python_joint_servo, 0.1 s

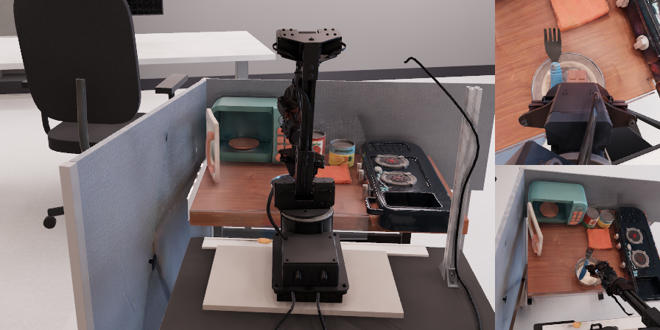R joints 4 -10 55 -27 22 49, 243 -10 79, 41 -16 -90, -38 -93 -1, 31. Camera -999 53 566, 93 4 -36, 5 -100 0
arm.servo_j([0.070, -0.181, 0.968, -0.477, 0.386, 0.856])
arm.gripper.move(0.031)

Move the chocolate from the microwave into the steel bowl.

arm.servo_j([0.065, -0.087, 1.005, -0.659, 0.274, 1.042])
arm.gripper.move(0.021)
